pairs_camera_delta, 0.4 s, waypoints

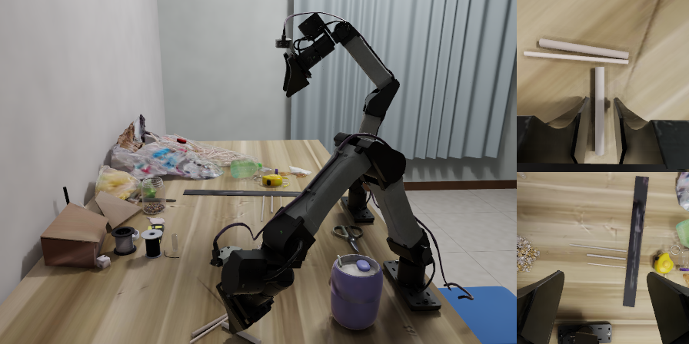R 94 -270 1378, -79 59 19, -6 -38 92, 87. L -44 315 881, -55 54 63, 61 -25 75, 25. Camera 597, 0 -95 -31

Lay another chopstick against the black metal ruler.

R: position x=+0 y=+0 z=+0 rotation rx=-0.1 ry=+0.0 rz=+0.1 | L: position x=-1 y=+3 z=+2 rotation rx=-0.3 ry=-0.2 rz=-0.3 grip=+1
